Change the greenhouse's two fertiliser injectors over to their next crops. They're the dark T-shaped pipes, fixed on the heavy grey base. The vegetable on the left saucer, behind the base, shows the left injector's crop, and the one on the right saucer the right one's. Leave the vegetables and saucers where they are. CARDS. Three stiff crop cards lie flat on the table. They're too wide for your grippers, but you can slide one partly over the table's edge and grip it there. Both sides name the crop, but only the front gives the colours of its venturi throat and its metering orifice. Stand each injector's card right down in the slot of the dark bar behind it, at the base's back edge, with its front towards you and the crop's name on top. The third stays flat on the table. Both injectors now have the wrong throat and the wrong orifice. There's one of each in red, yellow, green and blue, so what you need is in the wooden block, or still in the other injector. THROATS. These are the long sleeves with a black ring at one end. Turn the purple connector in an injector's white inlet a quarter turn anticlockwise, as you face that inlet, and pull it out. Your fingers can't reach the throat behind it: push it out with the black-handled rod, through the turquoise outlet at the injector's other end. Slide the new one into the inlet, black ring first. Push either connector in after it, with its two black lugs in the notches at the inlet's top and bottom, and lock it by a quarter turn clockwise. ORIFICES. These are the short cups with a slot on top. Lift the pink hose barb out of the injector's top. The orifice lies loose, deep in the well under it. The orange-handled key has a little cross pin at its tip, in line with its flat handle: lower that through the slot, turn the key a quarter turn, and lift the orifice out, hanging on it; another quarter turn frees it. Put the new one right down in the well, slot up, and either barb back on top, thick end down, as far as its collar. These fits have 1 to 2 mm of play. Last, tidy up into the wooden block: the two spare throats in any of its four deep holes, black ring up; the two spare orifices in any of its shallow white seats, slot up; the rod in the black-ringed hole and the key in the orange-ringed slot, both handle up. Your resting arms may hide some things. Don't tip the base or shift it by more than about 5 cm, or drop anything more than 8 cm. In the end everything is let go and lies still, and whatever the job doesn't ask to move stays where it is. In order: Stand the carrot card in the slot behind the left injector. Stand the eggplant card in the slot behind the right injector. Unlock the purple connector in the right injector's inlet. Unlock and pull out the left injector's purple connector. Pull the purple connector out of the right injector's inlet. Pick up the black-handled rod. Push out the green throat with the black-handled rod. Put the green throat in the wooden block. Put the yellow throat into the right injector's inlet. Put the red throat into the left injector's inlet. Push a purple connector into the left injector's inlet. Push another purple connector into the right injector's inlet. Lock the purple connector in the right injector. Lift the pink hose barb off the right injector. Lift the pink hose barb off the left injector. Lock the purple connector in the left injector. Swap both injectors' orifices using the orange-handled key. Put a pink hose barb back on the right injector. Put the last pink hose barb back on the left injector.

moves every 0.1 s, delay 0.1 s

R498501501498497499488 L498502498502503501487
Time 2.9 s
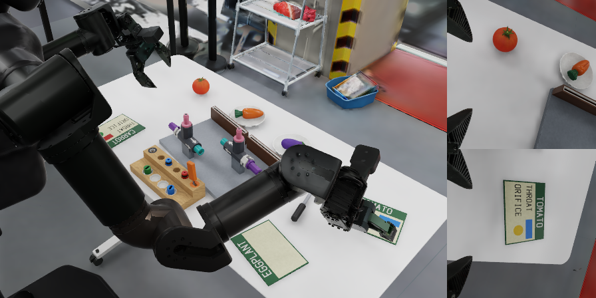C539 R586698425541584535580485442096e480648384 L457695584550586509459533415096e361644521

R496502501496493498488 L496503497504507503487
R493503502493488496490 L493506495507512505489
R492504501491486495495 L491507494509514505495
R490505501490484495500 L490509493510515506500
R490505501490483495500 L489509492510516506500
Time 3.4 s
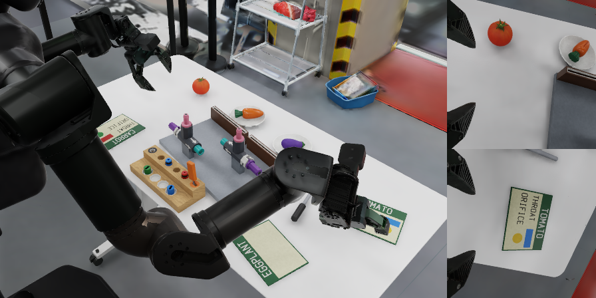C539 R584699426540585534588475460084e479648380 L455697582546588511442539428083e357643522

R490505501490483495500 L490508492510516506500
R490505501490484496500 L489509492510516506500
R490505501490484496500 L490509491510516506500
R490504501490483495500 L489509492510516507500
R490505501490483495500 L490508492510516506500
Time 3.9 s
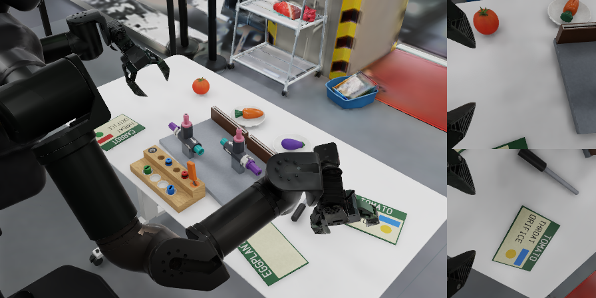C539 R579701428538587531592462493084e478647371 L450700578540590515421542456083e349640525

R490505501491483496500 L490508493510516506500
R490505501491483496500 L489509492510516507500
R491505501491483496500 L490508492510516506500
R491505501491483496500 L491508492510516506500
R491504501491483496500 L489509492509516506500
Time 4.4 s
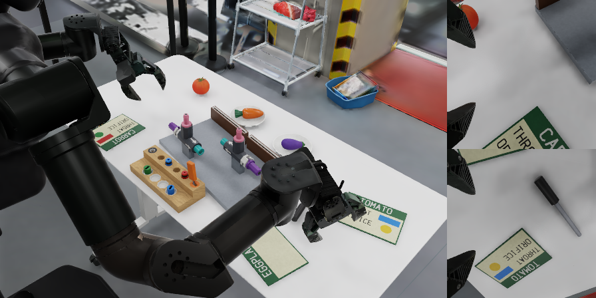C539 R574704429535589529586457528084e479643363 L446704574536591521408538490083e344636527

R491504501491482496500 L490508492509516506500
R491504501491482496500 L490507494510516506500
R492504500491483496500 L491507492510516506500
R491505501491483496500 L490507492510516506500
R491505501492483496500 L491507492510516506500
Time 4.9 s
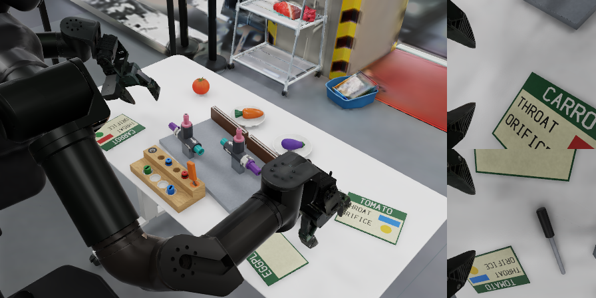C539 R569705430533591525568459560084e482637358 L441708570533591527407527523083e340632529

R491505501492482497500 L491507492510516506500
R492505500492482497500 L492507492510516506500
R494503502492483496500 L491507492510516506500
R493503502492483497500 L491506492509516506500
R492503503492482497500 L491506493509515506500
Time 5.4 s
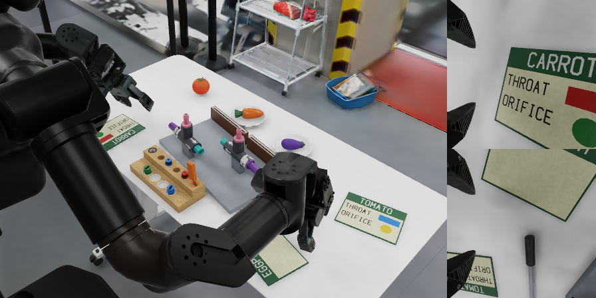C539 R564708432530593522542466584084e486632356 L437712566532588534416510553083e337629530

R493502502493482497500 L493505495507512504500
R493502502493482497500 L495504495505509503500
R494503501493482497500 L496502498503504502500
R493503503493482497500 L499501498
R493503503493482497500
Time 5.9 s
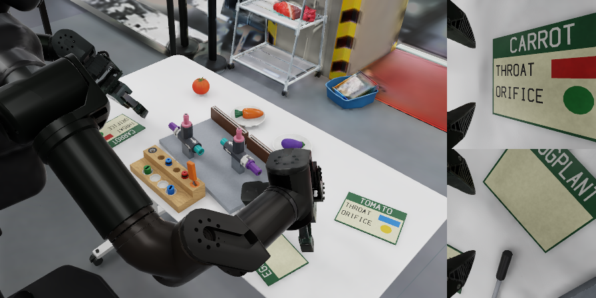C539 R558711433527594519506478597084e491627357 L435713564533587537425500566083e335627531

R492502504493482498500
R493502503493482498500
R494502504494482498500
R493502503494483498500
R494501503495484498500
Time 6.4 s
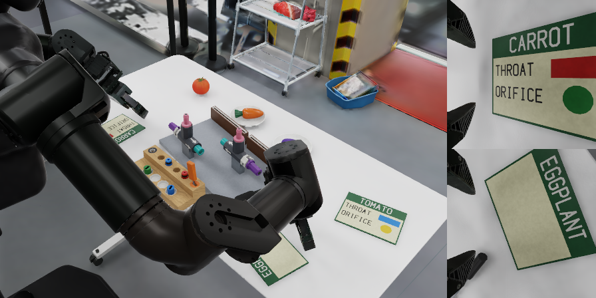C539 R554713435524596516476490597084e495624360 L435714564533587537425500566083e335627531

R496501503497489499500
R498501502497491499500
R496502502496489499500
R494502504496489499500
R495501504497490499500
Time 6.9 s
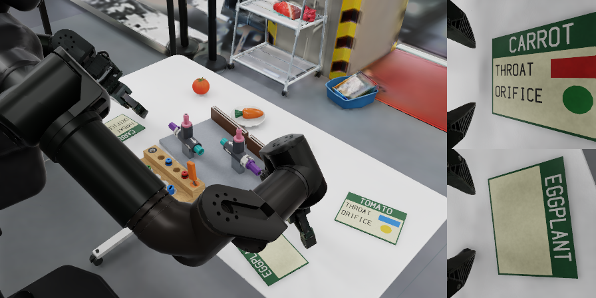C539 R551714435523596514455497589084e497623363 L435714564533587537425500566083e335627531

R495501504498491499500
R498500503499495500500
R499499502
hold
hold
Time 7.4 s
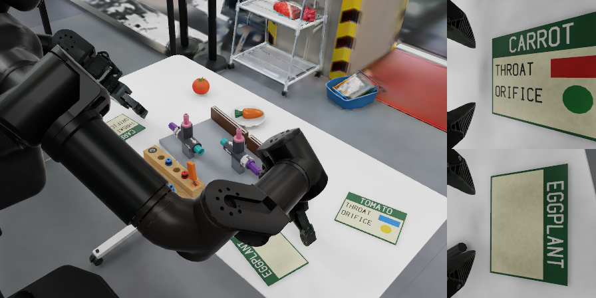C539 R550714436522597514447500585084e498623365 L435714564533587537425500566083e335627531

hold
R499508501 L498507500
R498516502 L497514499
R496516501 L496516497
R496513499 L498514495
R495510497 L497510495
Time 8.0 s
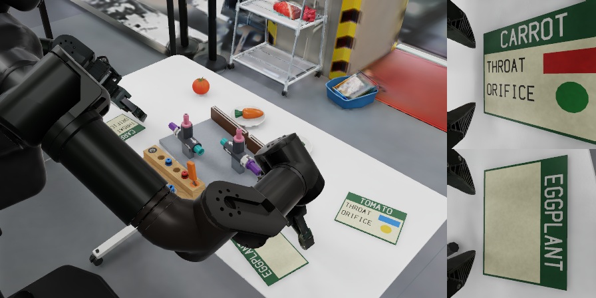C539 R549719437522596514447500585084e498624366 L433718564533587538425499566083e335628530

R493508496 L496508493
R488505493 L493505489
R485503490 L489503486
R479503486 L484503482
R476503483 L482503479
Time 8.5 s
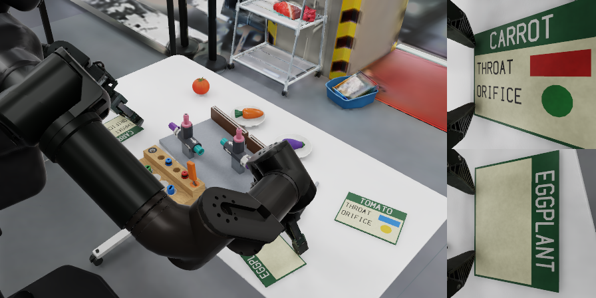C539 R545721434523596515447500585085e496624361 L430720560533586538425500566083e332628529

R475503482 L481503478
R474504481 L481503478
R475504482 L481503479
R477504484 L483504481
R482504487 L487504485
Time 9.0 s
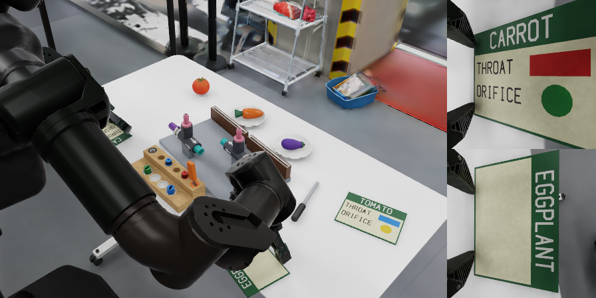C539 R535721428523596515447500585085e493620352 L422720551533586538425500566083e325624527

R487499490 L492498489
R490494493 L494493492
R497487497 L499487499
R504482501 L503483504
R504488501 L504488504
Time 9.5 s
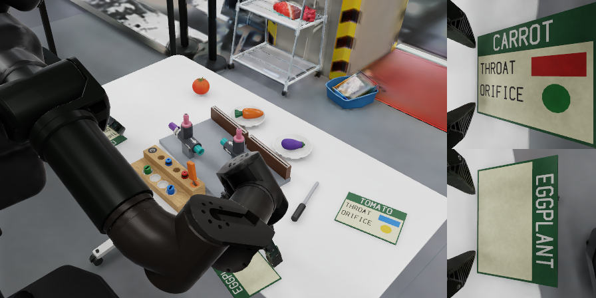C539 R530718424522597514447500585085e492616348 L419717547533587537425500566084e322621528

R503495501 L503495502
R500499500
R500499500
L498495498501497497460
L496492495501494494460
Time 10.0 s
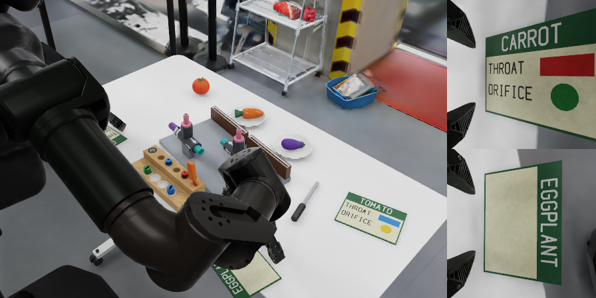C539 R531716425522597514447500585085e493614348 L420714548533586538424500566081e321619528

L491490489501492491460
L488487487501490488466
L485487482499489487479
L485487481499489487489
L484491480499490486500
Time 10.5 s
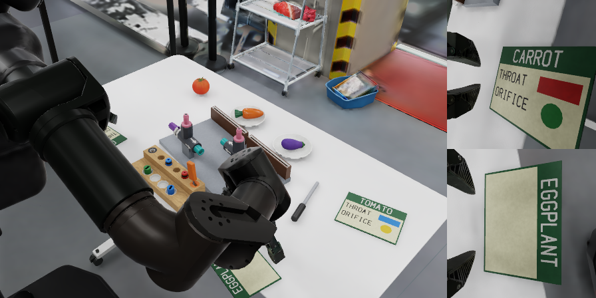C539 R531716425522597514447500585085e493614348 L417705544544577547416516551028e314614525

L483495479498491485500
L481499478497492486500
L481500478497492486500
L481502479496491485500
L481504478496491485500
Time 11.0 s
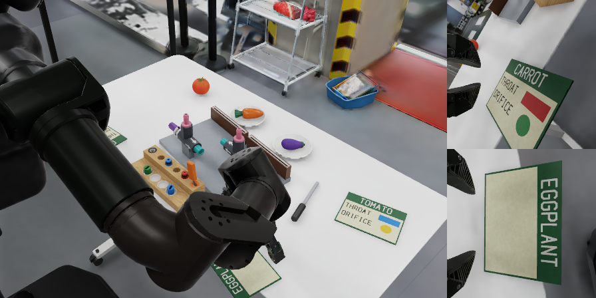C539 R531716425522597514447500585085e493614348 L410700536556562554417543537027e308615518

L480505479497492485500
L480506479497492484500
L480507479497491485500
L480508478496491485500
L480507479496492484500
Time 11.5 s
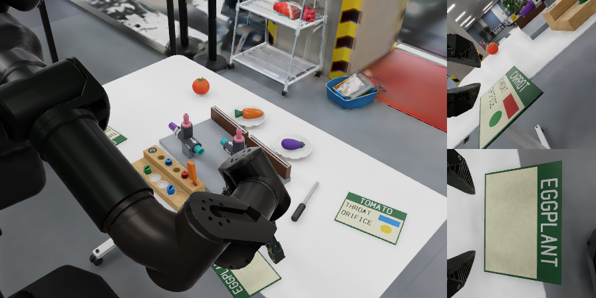C539 R531716425522597514447500585085e493614348 L402700527565545561431568523027e303623504

L480507479497492484500
L480508479496494484500
L481509479495496484500
L481508481496497484500
L483507482496497483500e492499471
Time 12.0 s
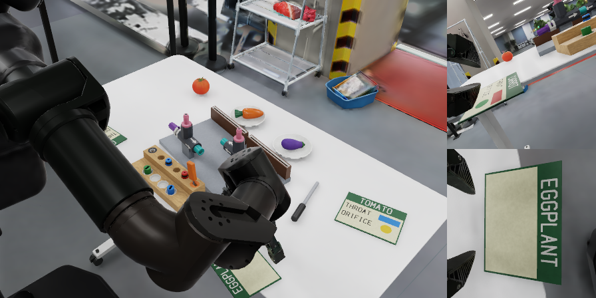C539 R531716425522597514447500585085e493614348 L394702517571527565455588512027e300629490

L482508484495497483500
L481509485495497484500
L484510487496497484500
L486511487496497483500
L494516496497497488500
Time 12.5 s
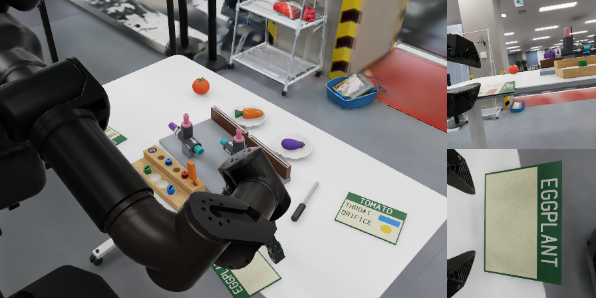C539 R531716425522597514447500585085e493614348 L387705508574508567487599503027e299630478

L502519505499498493500
L507514508500499494500
L505510505500499496500
L504507504
L504506504
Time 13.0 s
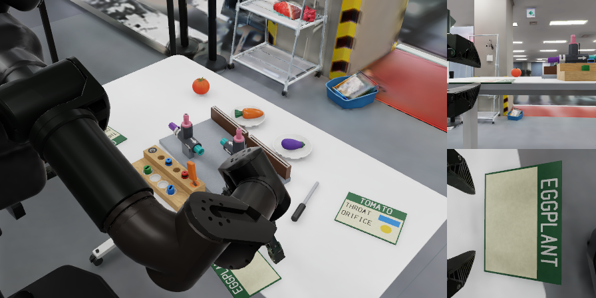C539 R531716425522597514447500585085e493614348 L387712509573500568499600500027e304637474

L505505504
L505505504
L504505504
L504505503
L503504502e502502494
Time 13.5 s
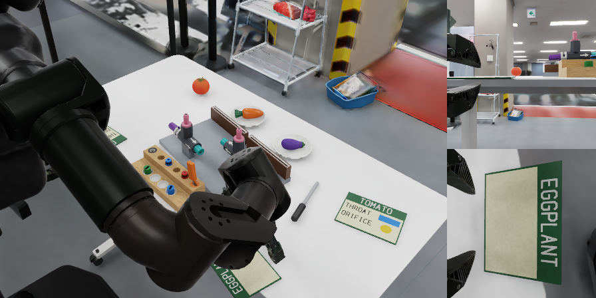C539 R531716425522597514447500585085e493614348 L390715512573500569499600501027e306639474

L502502500e501501494
L499501500
L499501499
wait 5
L505501506
L510502512499500500500
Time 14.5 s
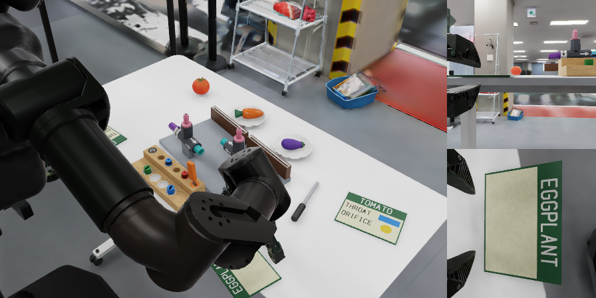C539 R531716425522597514447500585085e493614348 L390716512573500569499600500027e307640473

L515500516
L516498516
L514498513
L511498511
L510499510
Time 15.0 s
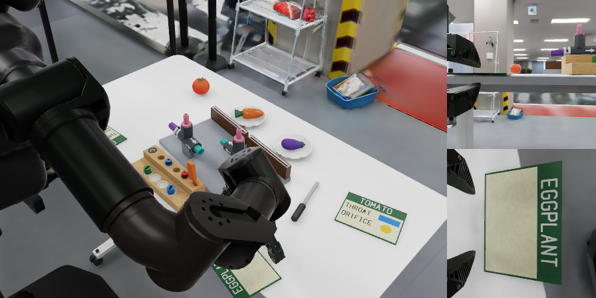C539 R531716425522597514447500585085e493614348 L397716518573501569499600499027e309642476

L509498509
L507498507
L506498506
L506499507
L506499507
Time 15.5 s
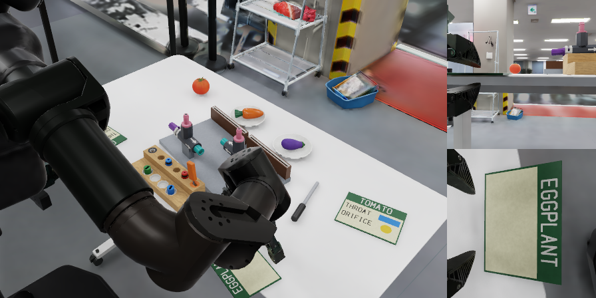C539 R531716425522597514447500585085e493614348 L400716521573501569499600499027e310643477

L506499506
L503499504500500500473
L501499502500500500473
L501499501500500500483
hold
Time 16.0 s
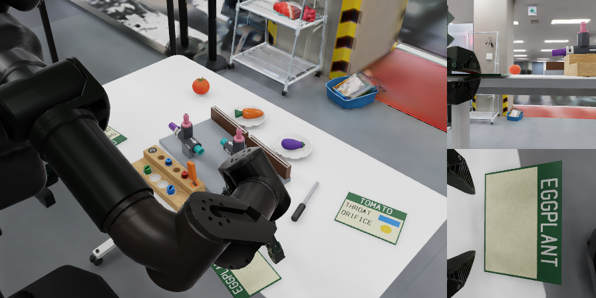C539 R531716425522597514447500585085e493614347 L402716523573500569500600500003e311643478

hold
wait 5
R496495505500497497460 L500490500
R491491510501494495460 L500479500
R484487515501489492460 L509471502499501498498
R481483518501486490467 L520470505498502497497
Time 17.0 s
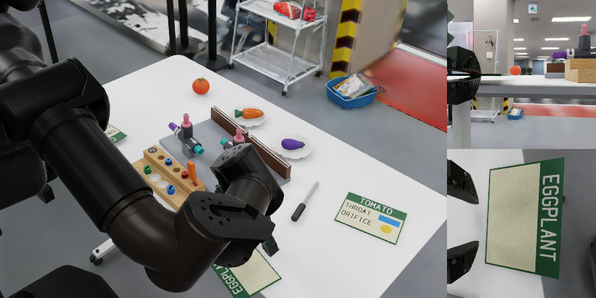C539 R528712428528594517440504580047e493613347 L403710523573503569499600497003e308640480

R480484518501486491479 L526470507498502496498
R483488514500489492488 L527472508497503495498
R485489513500490493500 L529472508497503495498
R489493509501493496500 L519479507498501497498
R489493509501493495500 L519479506498501496497
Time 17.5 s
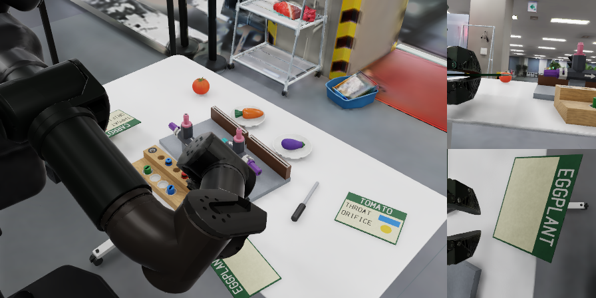C539 R521705436537590524427512568026e492612345 L414700527575504566503599490003e307638485

R488490511500491493500 L524477507497502496497
R484489513500490494500 L530472509497503495497
R489492510501493496500 L520479507499502496497
R490492510501493495500 L520479507499501496497
R487490512501491493500 L525477507497502496497
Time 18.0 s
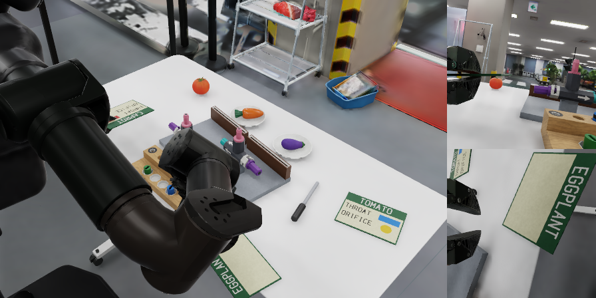C539 R515700441543585531420520556026e492612346 L426691529578505563507598483003e308638490

R484488515501490493500 L529470509497502495497
R489492510500493496500 L519478507499502496498
R490492511501493496500 L519478507499501496497
R489489513501491493500 L525477507497502496498
R484487515501490493500 L530470509497502495497
